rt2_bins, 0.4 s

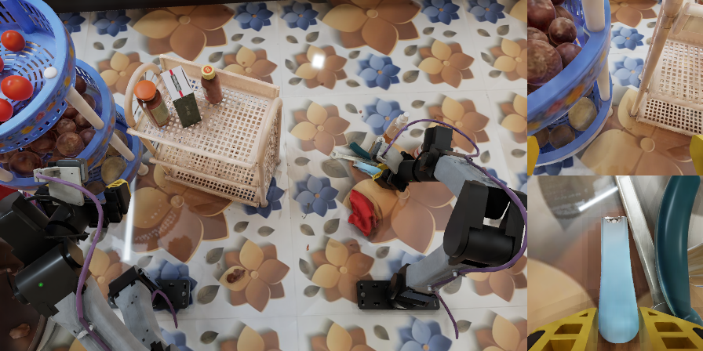R 322 -292 19, 25 50 -83, 88 -47 -2, 22. L 194 353 305, 83 -3 -56, -2 -100 3, 93. Camera -26 23 987, 33 0 -94, 0 -100 0

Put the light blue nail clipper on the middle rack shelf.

0 120 136 175 126 120 131 209 127 127 133 128 128 130 0
